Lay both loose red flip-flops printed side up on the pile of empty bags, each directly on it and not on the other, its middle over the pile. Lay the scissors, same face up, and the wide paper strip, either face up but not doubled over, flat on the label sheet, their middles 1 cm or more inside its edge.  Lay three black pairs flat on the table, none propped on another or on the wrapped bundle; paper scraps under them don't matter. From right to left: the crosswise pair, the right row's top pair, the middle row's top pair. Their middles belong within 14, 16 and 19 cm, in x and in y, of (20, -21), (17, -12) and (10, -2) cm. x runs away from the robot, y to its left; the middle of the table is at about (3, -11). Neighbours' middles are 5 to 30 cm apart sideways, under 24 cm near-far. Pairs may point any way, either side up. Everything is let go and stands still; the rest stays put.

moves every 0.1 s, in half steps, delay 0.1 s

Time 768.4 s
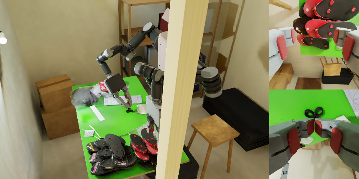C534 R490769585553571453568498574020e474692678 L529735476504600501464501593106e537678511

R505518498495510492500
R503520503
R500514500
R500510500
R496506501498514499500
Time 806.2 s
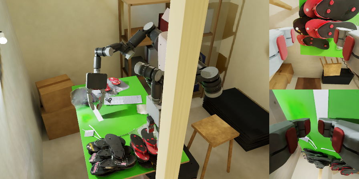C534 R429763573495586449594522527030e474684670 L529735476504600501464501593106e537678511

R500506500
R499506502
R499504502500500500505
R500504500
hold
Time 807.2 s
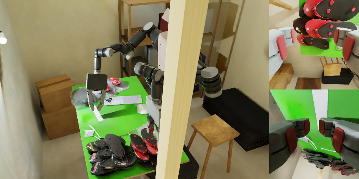C534 R429765573495585448594521527030e474686671 L529735476504600501464501593106e537678511

hold
hold
hold
hold
hold
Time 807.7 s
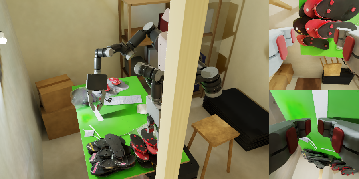C534 R429765573495585448594521527030e474686671 L529735476504600501464501593106e537678511

hold
R499510497
R498522495
R499528496
R499528496
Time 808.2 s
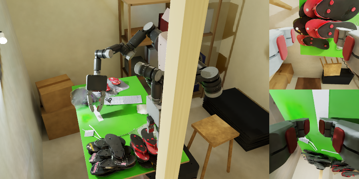C534 R428768572495585448594522526025e474686670 L529735476504600501464501593106e537678511

R499528496
R499522496
R501514498
R500508500
R500504500500500500490
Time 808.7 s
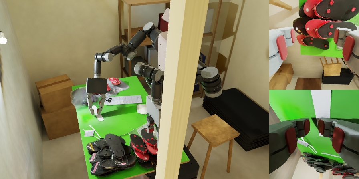C534 R428773571495585448594522526028e475687668 L529735476504600501464501593106e537678511

R502502501500500500490
hold
hold
hold
hold
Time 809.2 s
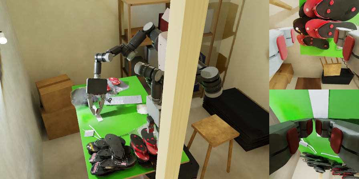C534 R428773571495585448594522527018e475687668 L529735476504600501464501593106e537678511

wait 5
R500502500
R498504499
R500504500500500500493
R500502500500500500493
hold
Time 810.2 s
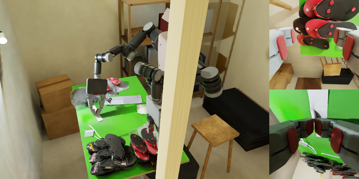C534 R428774571495585448594521526007e475687668 L529735476504600501464501593106e537678511

hold
hold
hold
hold
hold
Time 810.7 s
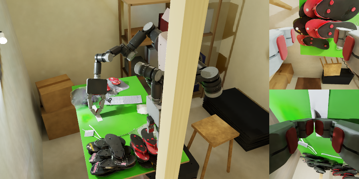C534 R428774571495585448594521526010e475687668 L529735476504600501464501593106e537678511

hold
R500488500
R500476500
R500472500
R498474499
R498474499
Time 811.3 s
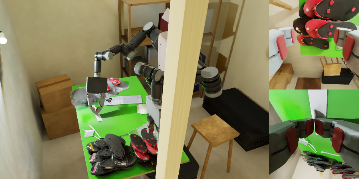C534 R428769571495585448594522527010e475686669 L529735476504600501464501593106e537678511

R500472500
R500472500
R498476499
R498474499
R500472500
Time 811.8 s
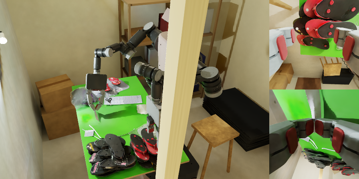C534 R428763572495585448594522527010e474683669 L529735476504600501464501593106e537678511

R500472500
R498476499
R499474497
R500472500
R500470500
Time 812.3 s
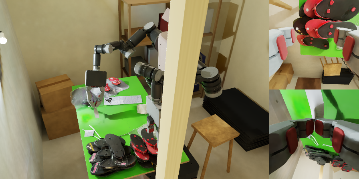C534 R428756572495585448594522526010e473680669 L529735476504600501464501593106e537678511

R498474499
R498488499
hold
hold
hold
